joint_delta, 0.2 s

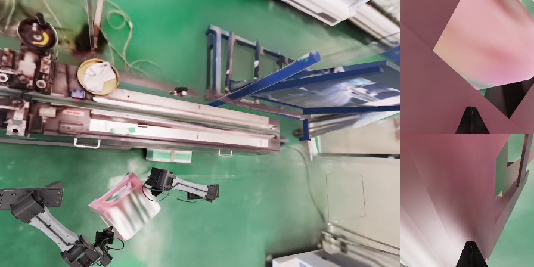R joints 75 185 55 42 -33 40, -39 -199 -336, -51 18 -84, 46 -77 -45, 0. L joints -139 197 127 -18 -38 45, -243 47 -366, 39 -48 -78, 16 88 -45, 0. Camera 122 209 1100, 18 -46 -87, 1 -88 47

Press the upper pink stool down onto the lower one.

R518472499514430511500 L524516507502451492500
